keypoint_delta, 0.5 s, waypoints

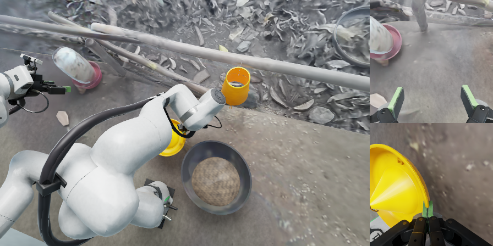R -149 913 209, -50 85 -16, 80 53 27, 3. L -647 649 366, 16 89 42, 94 0 -35, 91. Camera 1031, -15 95 26, 99 16 0

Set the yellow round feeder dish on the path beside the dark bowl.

R493547525524503465513498470
